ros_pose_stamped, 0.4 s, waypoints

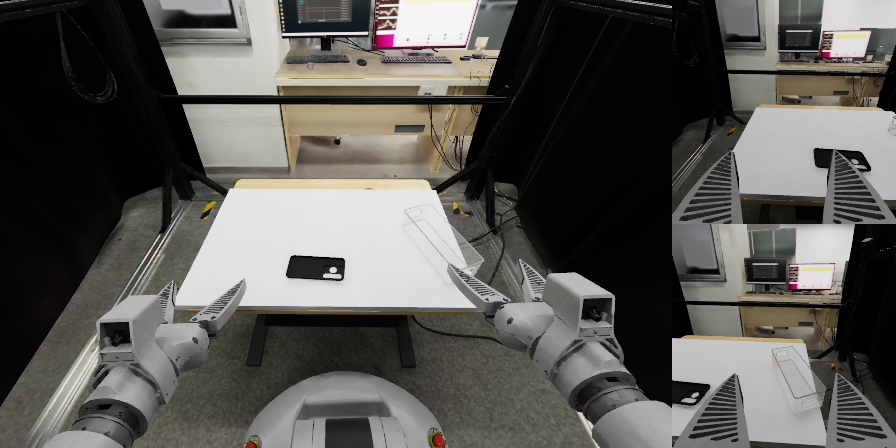R 344 -263 228, 94 -1 -34, 0 -100 3, 119. L 335 256 206, 92 -1 -38, 0 -100 2, 119. Base. Camera 50 27 641, 71 -2 -70, -3 -100 0
right_pose: {position: {x: 0.3443, y: -0.2625, z: 0.2282}, orientation: {x: 0.819, y: 0.007, z: 0.573, w: 0.010}}
right_gripper: {position: 0.1195}
left_pose: {position: {x: 0.3354, y: 0.2556, z: 0.2057}, orientation: {x: 0.832, y: 0.003, z: 0.555, w: 0.008}}
left_gripper: {position: 0.1191}
base: {forward: 0.0000, left: 0.0000, turn_left: 0.000}

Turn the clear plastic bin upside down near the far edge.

right_pose: {position: {x: 0.3443, y: -0.2625, z: 0.2285}, orientation: {x: 0.819, y: 0.008, z: 0.574, w: 0.010}}
left_pose: {position: {x: 0.3354, y: 0.2556, z: 0.2059}, orientation: {x: 0.832, y: 0.003, z: 0.555, w: 0.008}}
base: {forward: 0.0202, left: 0.0037, turn_left: -0.003}
